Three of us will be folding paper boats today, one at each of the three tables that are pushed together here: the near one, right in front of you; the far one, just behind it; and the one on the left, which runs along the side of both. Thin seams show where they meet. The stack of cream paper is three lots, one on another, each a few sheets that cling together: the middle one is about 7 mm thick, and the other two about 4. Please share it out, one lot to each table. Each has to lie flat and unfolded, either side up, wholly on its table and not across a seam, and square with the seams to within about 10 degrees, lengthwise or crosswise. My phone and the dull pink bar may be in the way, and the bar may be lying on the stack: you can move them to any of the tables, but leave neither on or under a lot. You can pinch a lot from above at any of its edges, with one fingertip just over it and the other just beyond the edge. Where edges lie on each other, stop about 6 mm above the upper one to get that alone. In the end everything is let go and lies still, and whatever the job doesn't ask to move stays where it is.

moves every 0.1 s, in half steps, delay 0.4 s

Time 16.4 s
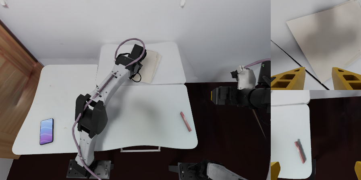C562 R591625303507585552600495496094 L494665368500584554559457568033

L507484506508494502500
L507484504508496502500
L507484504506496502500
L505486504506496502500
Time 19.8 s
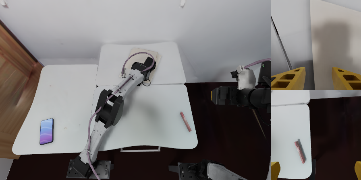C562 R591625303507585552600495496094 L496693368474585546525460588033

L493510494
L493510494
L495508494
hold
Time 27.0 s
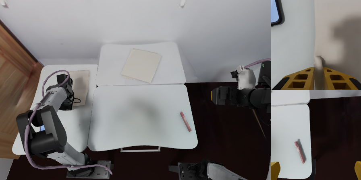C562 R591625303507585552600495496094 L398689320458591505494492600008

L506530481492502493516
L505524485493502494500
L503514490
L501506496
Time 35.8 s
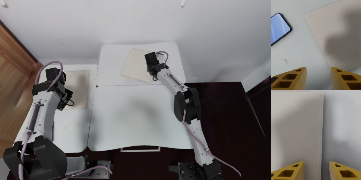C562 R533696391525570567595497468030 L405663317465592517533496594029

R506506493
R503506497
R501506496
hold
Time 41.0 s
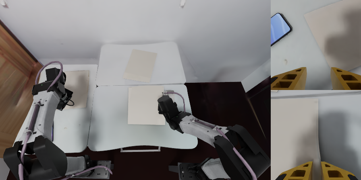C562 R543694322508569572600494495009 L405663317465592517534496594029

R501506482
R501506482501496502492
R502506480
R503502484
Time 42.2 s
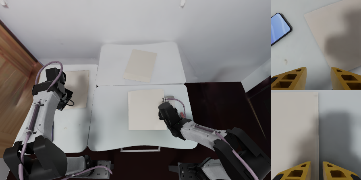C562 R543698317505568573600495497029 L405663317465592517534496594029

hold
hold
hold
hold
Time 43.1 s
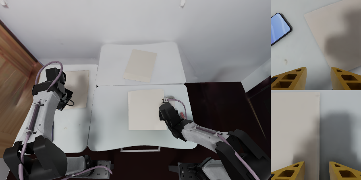C562 R544696314505570572600495499029 L405663317465592517534496594029

R468432595506522535500
R474458595504520530500
R483486566498514520500
R482484568498514520500
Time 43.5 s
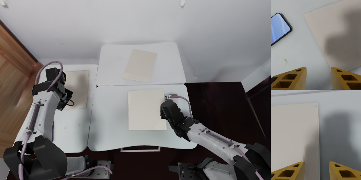C562 R541683318501568573600506493029 L405663317465592517534496594029

R479476579501516523500
R478472589503516526500
R485482571500514521500
R486484563501512519500
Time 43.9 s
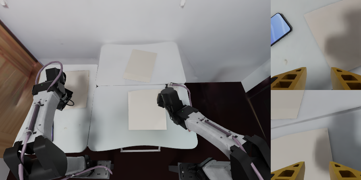C562 R537677331498567574597518486029 L405663317465592517534496594029

R487486559501512517500
R489488557500512515500
R491490552500512515500
R493492544499510512500
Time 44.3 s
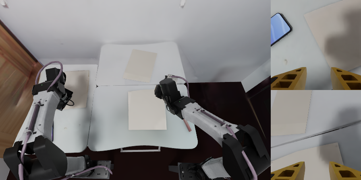C562 R534673341496565576594528481029 L405663317465592517534496594029

R495494538499508510500
R498496537500508508500
R498498535500508508500
R498498535500508508500
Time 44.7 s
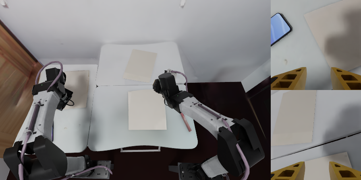C562 R532671347495564576592533478029 L405663317465592517534496594029

R498498535500508508500
R499498531500508508500
R499500525498506506500
R500502521499506504500
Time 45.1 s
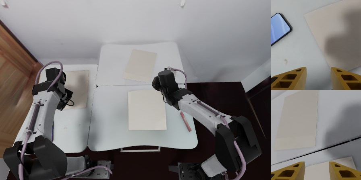C562 R531670350495564577591535477029 L405663317465592517534496594029

R500502521499504504500
R503504520
R503502520
R502502515
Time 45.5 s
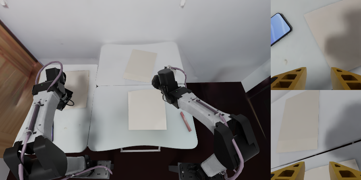C562 R531670351494564577590537476029 L405663317465592517534496594029

R500502508
hold
hold
hold
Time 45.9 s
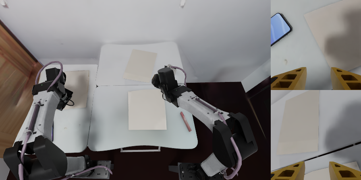C562 R531670353495564577589538475029 L405663317465592517534496594029

hold
hold
R497516524493498490500
R490534547485498479500
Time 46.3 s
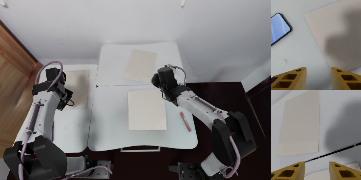C562 R531670354495565576589537474029 L405663317465592517534496594029

R489540559486496477500
R490542562488494471500
R495538567486494469500
R495532565491496468500
R498538564489496467500
R500544558489496467500
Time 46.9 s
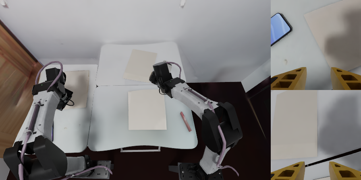C562 R528678363501574568593525472029 L405663317465592517534496594029

R498542558491496468500
R501530538495498476500
R503526526499498481500
R503524518500498485500
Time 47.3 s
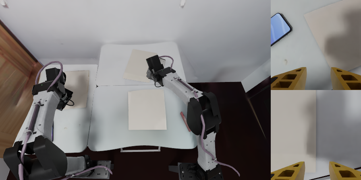C562 R526685373510579560596509473029 L405663317465592517534496594029

R502526515500498487500
R502532509498498487500
R503530505498498487500
R503524505499498489500
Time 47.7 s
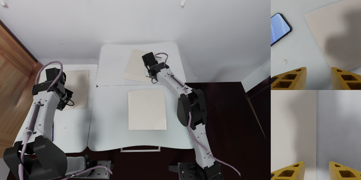C562 R525690378515580558596502473029 L405663317465592517534496594029

R503520505499498489500
R503518505499498489500
R503520505499498489500
R501518502499498489500
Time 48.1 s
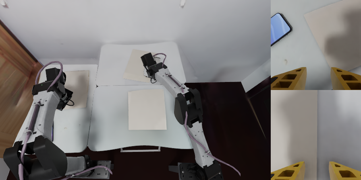C562 R525695379516581557596499473029 L405663317465592517534496594029

R502514501500498492500
R502508499500498492500
R502504499500498492500
R502504499500498492500
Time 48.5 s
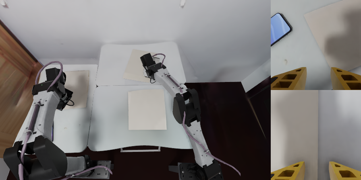C562 R525697380517581556596498473029 L405663317465592517534496594029

R502504499502498492500
R502506499500498494500
R499508498
R499508496
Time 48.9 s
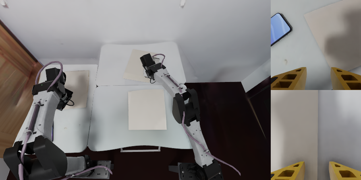C562 R526697380518580556596497473029 L405663317465592517534496594029

R499506498
hold
hold
hold
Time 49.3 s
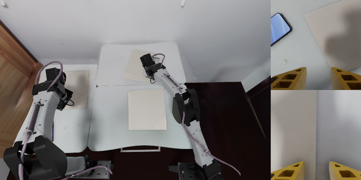C562 R526698380520580557596495474029 L405663317465592517534496594029

R498498499500500500470
R498498499502500501470
R500498500502500501491
R500500500502500501492
R501500498500500500492
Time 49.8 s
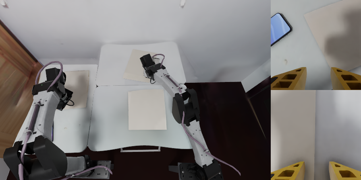C562 R526698380520580556596494474009 L405663317465592517534496594029

R501500496500500500492
hold
R501502496
R501500496
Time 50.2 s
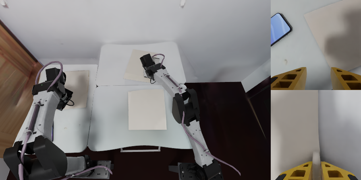C562 R526698380520580557596495474009 L405663317465592517534496594029

R501498496
R501498496
hold
hold
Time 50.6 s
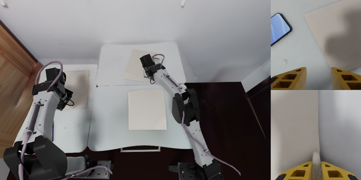C562 R526698380520580557596495474009 L405663317465592517534496594029

hold
R508482507498494499492
R516464515498486499492
R523460530499476502492
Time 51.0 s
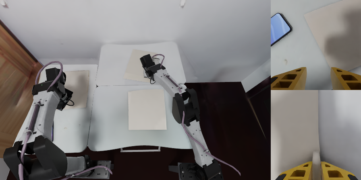C562 R526698380520579557596495474009 L405663317465592517534496594029

R529464542503472505492
R532464549505472506492
R523466542507478506492
R513472539508482507492
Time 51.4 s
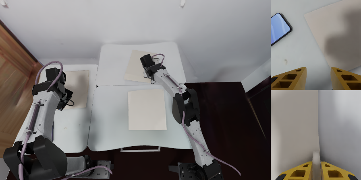C562 R528698380518581556598492481009 L405663317465592517534496594029

R502478536508484507492
R498482535508486507492
R500486535508488507492
R502492536508488507492
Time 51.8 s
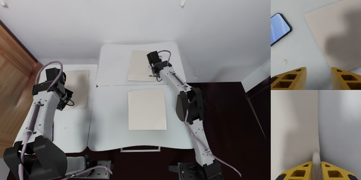C562 R534697383512582556599492490009 L405663317465592517534496594029

R504500535508488507492
R505506533507490506492
R503510526505492506492
R501510519503496505492
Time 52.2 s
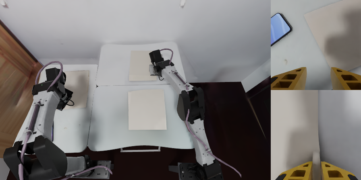C562 R535696385508581558600493496009 L405663317465592517534496594029

R497510518503496505522
R497510518503498505522
R497510518503498505516
R499510518
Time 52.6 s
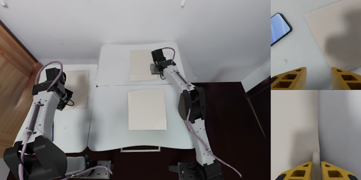C562 R536696386506581559600493499009 L405663317465592517534496594029

R500506515
R500498513
R502492509
R501496504
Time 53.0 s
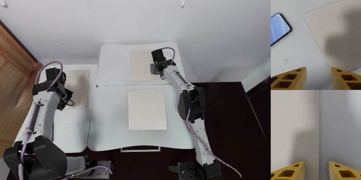C562 R535697387505581559600494500029 L405663317465592517534496594029

hold
hold
hold
R500470494
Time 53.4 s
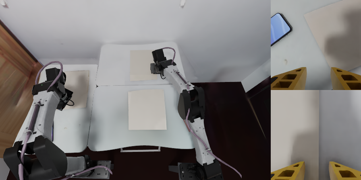C562 R536697388504580560600495500029 L405663317465592517534496594029

R500440487
R513410464498502499500
R523380449
R536374435506502502500
R546382430507502504500
R550410429503502503500
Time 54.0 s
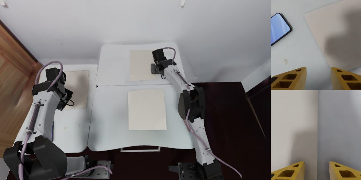C562 R537696384505583555600494500029 L405663317465592517534496594029

R552440422
R550454421
R547452418498500499500
R546444420
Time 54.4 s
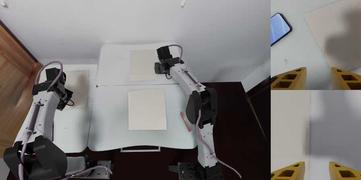C562 R543681376505582557600495499029 L405663317465592517534496594029

R546440420501500502500
R545444426
R531456443
R525466449
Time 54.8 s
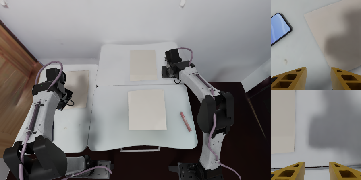C562 R552677363506584554600494498029 L405663317465592517534496594029

R521474450498498499500
R523474450
R522472454
R519474456
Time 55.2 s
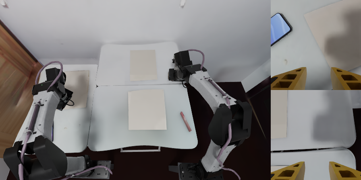C562 R557672356506584555600495497029 L405663317465592517534496594029

R514478458
R514482460
R513484462
R513484462
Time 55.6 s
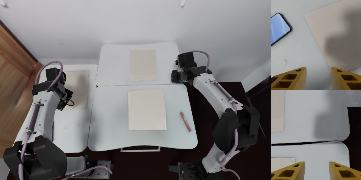C562 R560669352506584554600495497029 L405663317465592517534496594029

R513482462
R510484467
R506486473
R503490474
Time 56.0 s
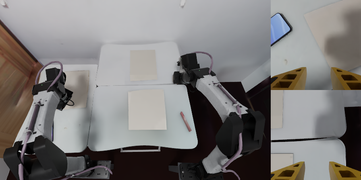C562 R562668350506584554600494497029 L405663317465592517534496594029

R503492474
R503492474
R503490476
R503488484
